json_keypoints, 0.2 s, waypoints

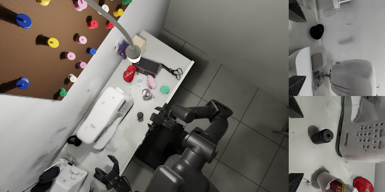R 262 -214 156, 54 11 -83, 17 -99 -2, 108. L 376 227 158, 96 -14 -26, -15 -99 -3, 108. Camera 316 -211 1154, 6 -9 -99, -82 -57 0
{"right": {"points": [196.6, -227.9, 256.3, 251.0, -151.4, 157.9, 272.5, -277.5, 154.9]}, "left": {"points": [261.0, 243.7, 189.4, 365.9, 163.7, 156.2, 385.4, 290.2, 160.2]}}

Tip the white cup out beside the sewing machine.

{"right": {"points": [198.1, -231.6, 252.8, 252.5, -155.1, 154.4, 274.0, -281.2, 151.4]}}
